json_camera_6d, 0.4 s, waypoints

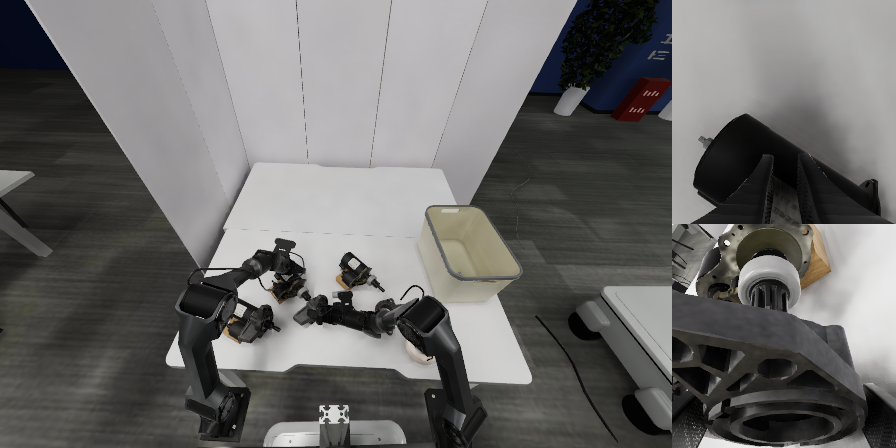R -60 309 904, -80 2 60, 59 14 79, 82. L -177 168 970, 12 27 95, 96 21 -19, 13. Camera 913, 2 -69 -72
{"right": {"position": [-0.060, 0.309, 0.904], "rotation": [0.074, -0.989, 0.125, 0.591, 0.145, 0.794], "gripper": 0.082}, "left": {"position": [-0.177, 0.168, 0.970], "rotation": [0.254, -0.938, 0.235, 0.959, 0.214, -0.185], "gripper": 0.013}}

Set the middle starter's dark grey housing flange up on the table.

{"right": {"position": [-0.041, 0.309, 0.882], "rotation": [0.104, -0.990, 0.097, 0.569, 0.139, 0.811], "gripper": 0.042}, "left": {"position": [-0.179, 0.177, 0.972], "rotation": [0.259, -0.929, 0.263, 0.959, 0.216, -0.183], "gripper": 0.012}}
